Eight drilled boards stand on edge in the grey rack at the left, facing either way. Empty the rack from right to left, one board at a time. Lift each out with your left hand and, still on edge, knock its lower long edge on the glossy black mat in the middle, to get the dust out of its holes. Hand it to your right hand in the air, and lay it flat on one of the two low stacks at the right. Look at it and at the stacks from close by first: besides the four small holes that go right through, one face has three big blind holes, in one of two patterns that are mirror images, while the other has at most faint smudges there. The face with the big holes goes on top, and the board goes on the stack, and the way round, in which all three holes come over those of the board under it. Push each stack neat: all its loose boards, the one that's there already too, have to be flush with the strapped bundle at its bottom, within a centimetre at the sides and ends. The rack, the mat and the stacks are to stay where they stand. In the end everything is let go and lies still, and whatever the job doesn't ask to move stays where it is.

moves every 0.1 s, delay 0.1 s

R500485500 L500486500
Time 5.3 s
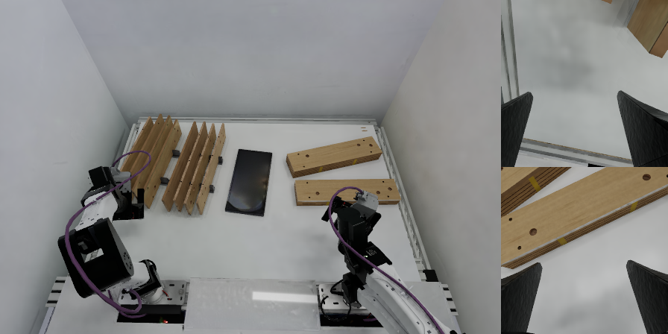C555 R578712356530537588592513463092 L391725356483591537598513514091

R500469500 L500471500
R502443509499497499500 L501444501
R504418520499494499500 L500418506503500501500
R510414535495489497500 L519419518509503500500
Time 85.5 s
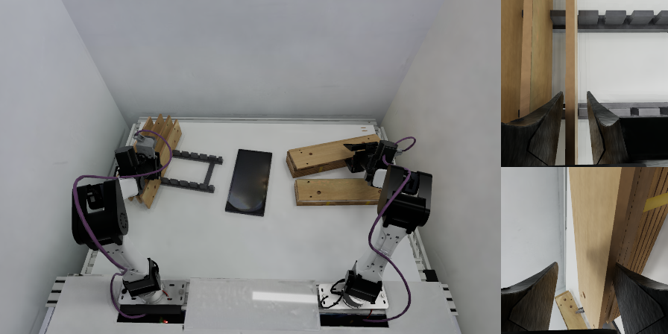C555 R593718423491548587511588453056 L411721408515551585598500483024

R508498471499501498536 L500498501501500500476
R506502467497493489527 L500499501501501500484
R505510469493485480500 L501499500500501500493
R504499483497474468500 L501488500500501499493
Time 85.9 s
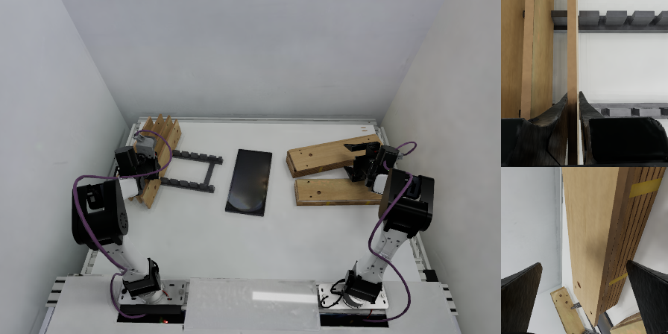C555 R593720416490550586518586453092 L411721409515551585599500483008

R499493488499466461500 L501477500500501499493
R498490490500462456500 L501458500
R498491489499460455500 L501440500
R497493486498459454500 L520431500502502500493
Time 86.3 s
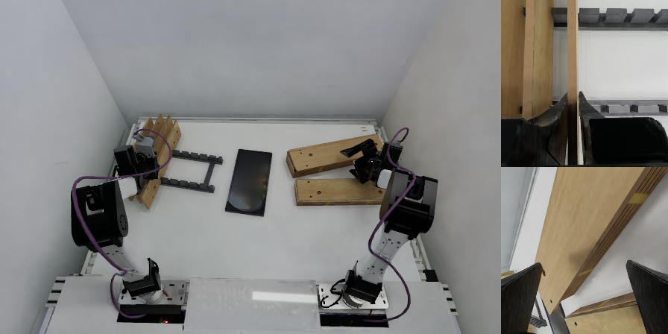C555 R593721414484555582555574461091 L410719407515553583599499483008

R496494485497458454500 L538428500505504500493
R493495484497458454500 L565446497505506500493
R493495483496458453500 L587466494504508499493
R496495484497461455500 L595482492503507499493
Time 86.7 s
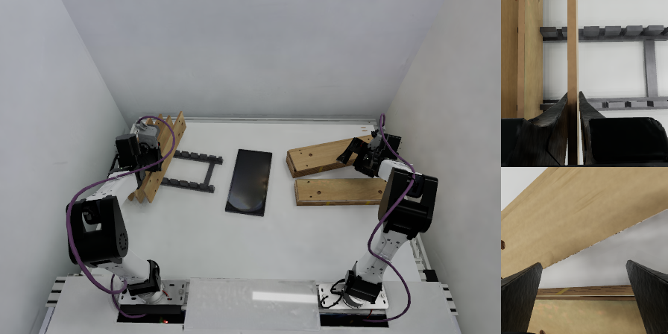C555 R592722412478565573590543489091 L422705406518553583598499479008

R500493485497464458500 L593490490503504499493
R503500492498474468500 L588492489503502499493
R504508498499482477500 L584487493505500499493
R502507511500490485500 L584485497507499498493
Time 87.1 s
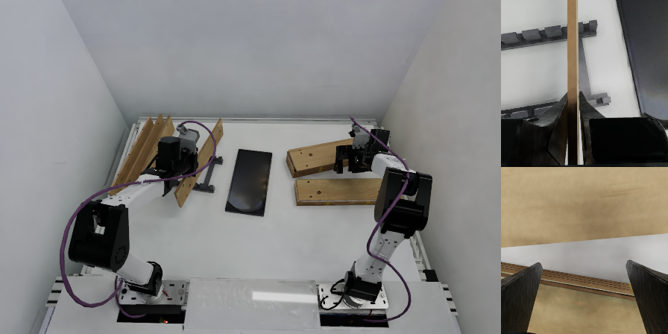C555 R590724409479574564598510520091 L454706400529556578594499466008

R499506520499495491500 L586486500507499498493
R496504525499498495500 L588486505508499497493
R495499526499499497500 L590482509510499496493
R497495519 L567494513511497495493
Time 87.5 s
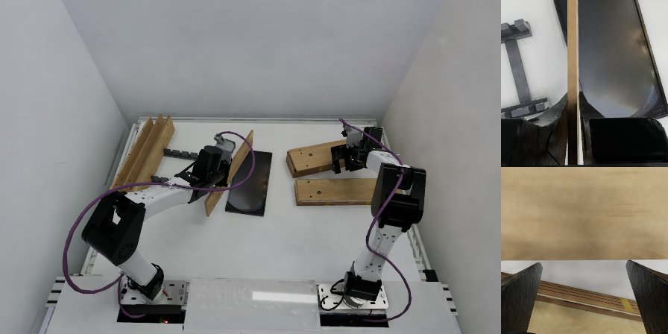C555 R590728414481576563596502527091 L482712392533559574591500459008

R498494515 L544510516511496494493
R498495508 L519515518510494494493
R498497503 L504514519509493495493
R498497501 L502510515508494496493
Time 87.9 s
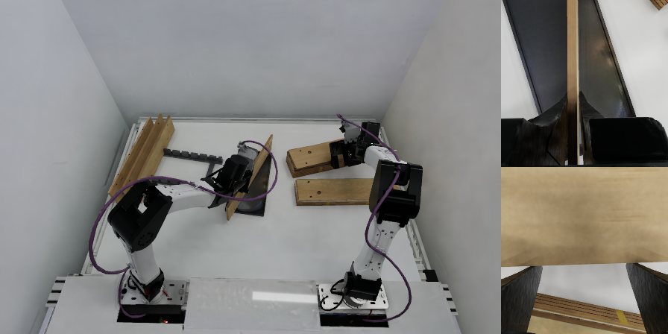C555 R590727418482575563596500527091 L496719392535556575590500457008

R498497501 L501512512507496497493
R498497501 L501515510505496498493
R498497501 L500518508504497499493
R500500500500500500500 L500500500500500500493
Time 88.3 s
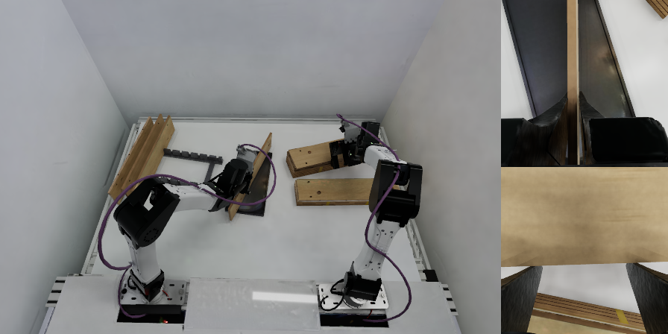C555 R590727418482576563596500527091 L497722394536552578591499459008

L500500500
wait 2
R502482488 L501479499501500501493
R504464477500501501500 L502458499
R499437477501501506500 L507436499507498506493
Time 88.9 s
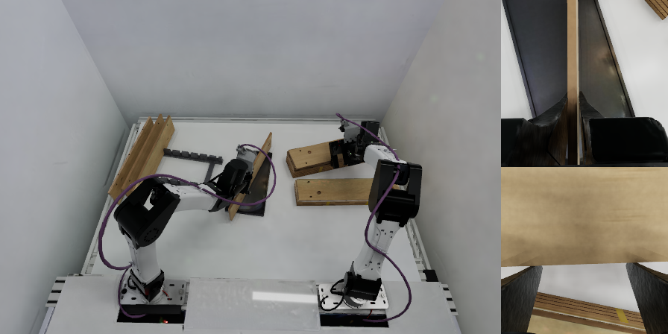C555 R589726418483576562596500527091 L497721394535552578591499459008

R491412479502501510500 L511415501513496511493
R481409487503502522500 L520407503522494515493
R472415491504504531500 L523406504528493518493
R463430488501504539500 L519413505530491521493
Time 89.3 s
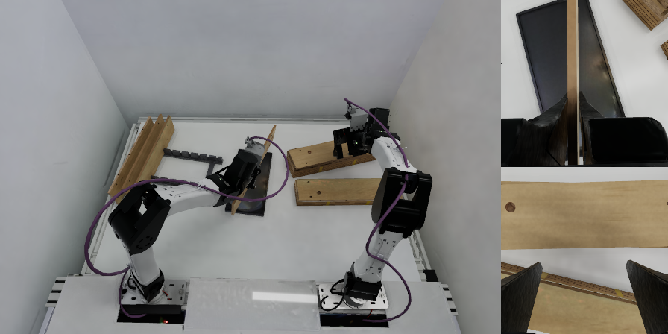C555 R586704417477571567596506527091 L502707392530550581591511460008

R458439485499504544500 L512419506531489524493
R456435488500504546500 L508423509530487524493
R456426491503504546500 L509427509530486524493
R459419494506505545500 L507438508526487520493
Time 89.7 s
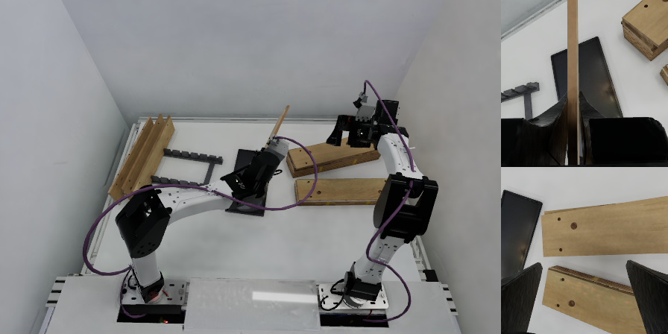C555 R575691415457559568589540522091 L510688392520532592587538468008

R460418496508504544500 L504444507522489515493
R466433495506503537500 L499454505516491508493
R471448494504501531500 L496461505512492503493
R481466495502500521500 L497467504509494500493
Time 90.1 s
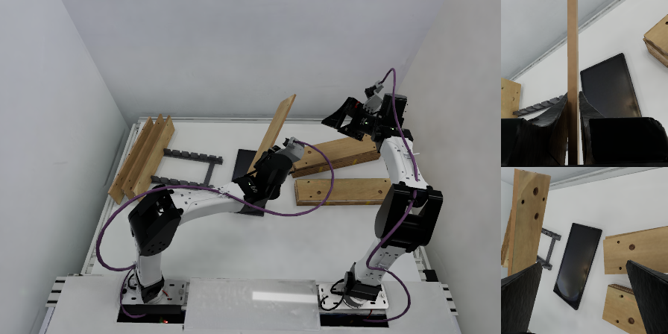C555 R566671417445535576571568521091 L513681393511520597580556479008

R487478494501499513500 L499472503507495498493
R492484493501499507500 L501475502506496497493
R495488492501499504500 L502476502506497497493
R496490492501499503500 L502479501505497497493
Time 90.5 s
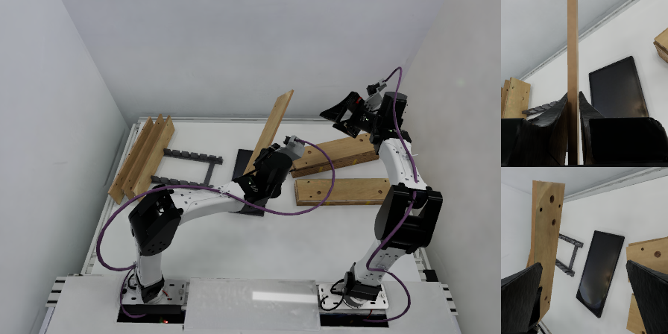C555 R563666417442527577562576520091 L512678394508516598580558484008

R496491491502498502500 L502486500504498498493
R496492492 L501494499
R498494494
R499498498 L500504500
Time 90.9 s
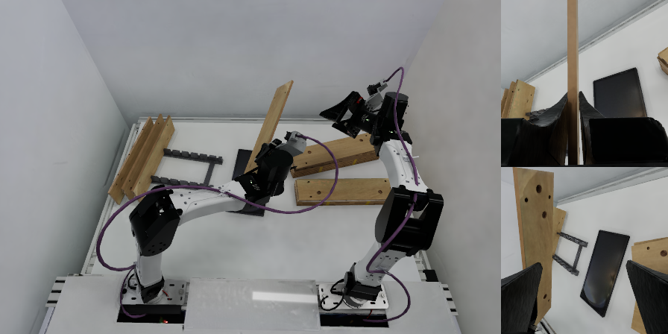C555 R562664416440525576560577522091 L512672394506511599582556489008

R500502500 L501504500
R501505501 L501505500
R501504501 L501504500
R501504501 L500503500
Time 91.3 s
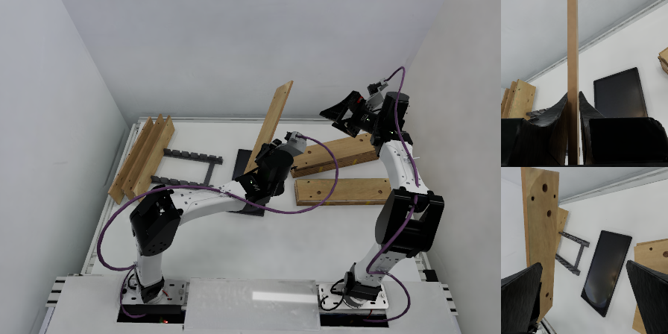C555 R562663415440524576560577523091 L512672395506511599582557489008

R501503501 L500502500
R501503501 L500502500
R501503501 L500502500
R501503501
R501503501 L500502500
R501503501
R501502501 L500502500
R501502501
R501502501 L499502500
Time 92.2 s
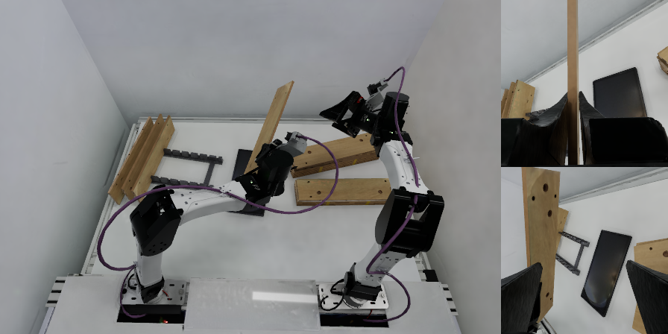C555 R562663415440524576560577523091 L513673395506511599581557488008

R501502501 L499502500
R501502501
R501502501
R501502501
R497502496504500498469 L497499498495500495493
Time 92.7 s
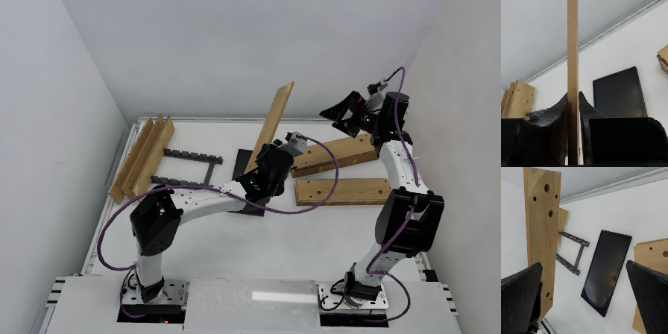C555 R562663415440524576560577523091 L513673394507512599581557488008

R493502492508499496469 L495498496491499491493
R486501484517498492476 L491494493484499483493
R480490477526497488500 L489482491480498474493
R475477473536496484500 L485474490476496468493
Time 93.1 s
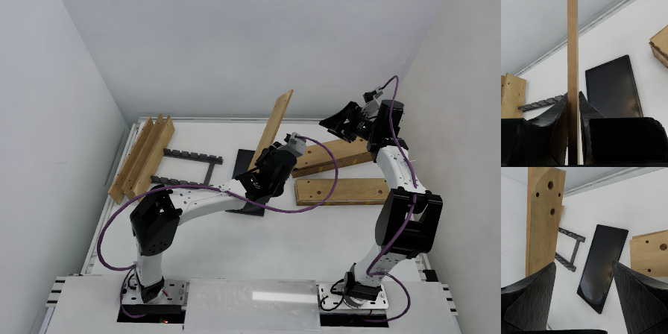C555 R560671412439525575561576524061 L513677393508522597583553481008

R475468473542496483500 L480471488474494465493
R477469476544497482500 L478472484472494465493
R479474477544498483500 L479478481471495465493
R480477477543498483500 L480483478470496466493
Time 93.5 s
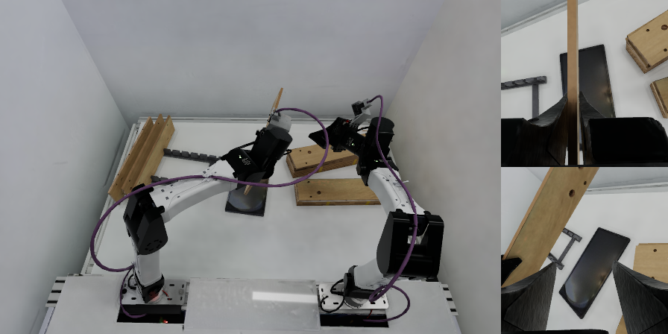C555 R551670402436512576567556548060 L509671393513543590594522476008

R480477477543498483500 L482484477469496466493
R480475476543498483500 L484480477470496466493
R479473475543499484500 L487476477470496465493
R479475474543499485500 L488472476471496464493
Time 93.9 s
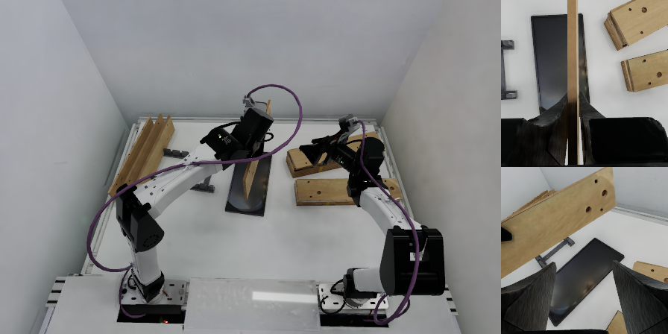C555 R541670392431497572570522568060 L503671389524565572597485481008

R480476474543499485500 L490471475471497464493
R481477474542499485500 L491469474472497464493
R481478474542500486500 L493467474472498464493
R481478472542500486500 L494465474473498463493
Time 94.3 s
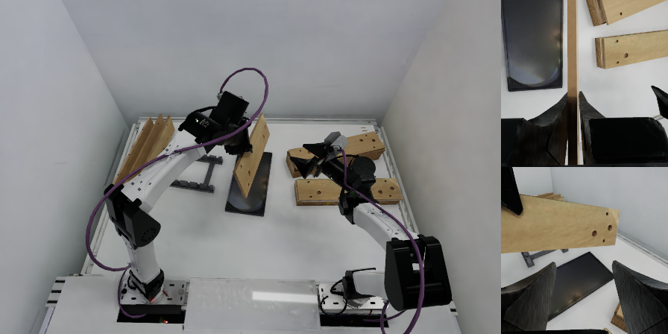C555 R534669385425487565566492574060 L498669387537575555591459494008

R481479472542500486500 L495463474473498463493
R481480472541500487500 L496462473473498462493
R482480472541500487500 L497463471473499462493
R481482472540500487500 L497467470472500463493
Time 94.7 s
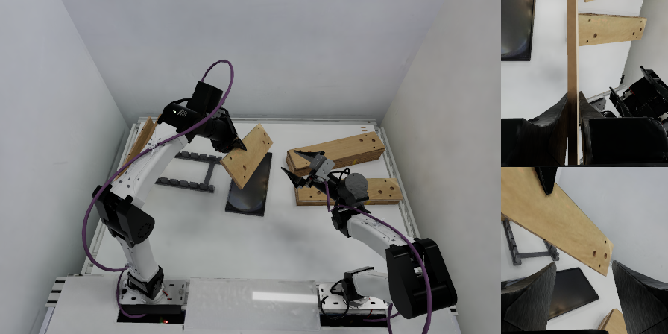C555 R526669376419478554558458570060 L494664385555574539575436515008

R482483472539501488500 L498469471471501464493
R484484474536501489500 L501470475476502468493
R487486478532501491500 L503471478482503472493
R486486494523503495500 L506472481490503479493
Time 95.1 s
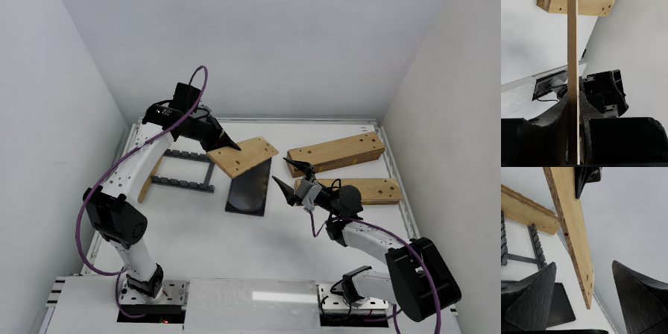C555 R518667366412474540545428552060 L490662381573565523554426540008

R482485506515503498500 L507472483496504484493
R476486517508503500500 L506473486499504488493
R474482526505504501500 L504476488501504490493
R477477526505505503500 L503479489500503492493
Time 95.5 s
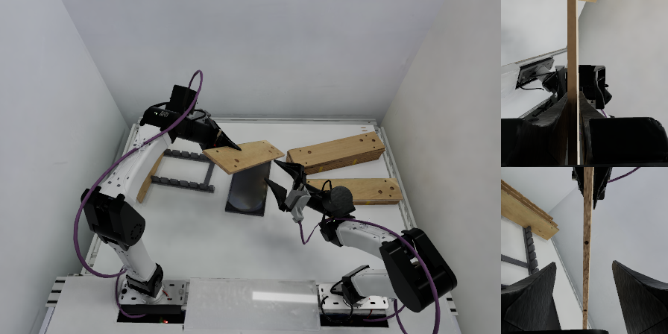C555 R511668367410475536541421546060 L491660379577561520549424543008

R481479524503505503500 L503479489501503492493
R489485517502505503500 L502481490501503493493
R496487512501505503500 L502485492501503494493
R500489509501504502500 L501493496500502496493
